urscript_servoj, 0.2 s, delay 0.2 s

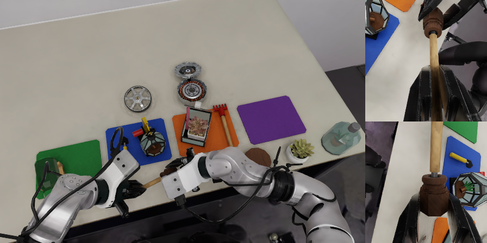R joints -45 -33 50 -21 -4 39 47, 272 45 80, 25 68 -69, 86 18 48, 30. L joints -33 73 -18 -24 -58 65 -46, 239 122 117, 13 -63 -77, -86 -46 23, 9. Camera 68 60 712, 47 -10 -88, -20 -98 0
servoj([-0.7939, -0.5825, 0.8757, -0.3725, -0.0744, 0.6768, 0.8278]) # right
rq_move(163) # right
servoj([-0.5779, 1.2741, -0.3178, -0.4225, -1.0065, 1.1282, -0.8055]) # left
rq_move(226) # left

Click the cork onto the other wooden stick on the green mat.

servoj([-0.8009, -0.5658, 0.8794, -0.3753, -0.0729, 0.6810, 0.8252]) # right
rq_move(255) # right
servoj([-0.5779, 1.2745, -0.3179, -0.4213, -1.0064, 1.1286, -0.8067]) # left
rq_move(255) # left
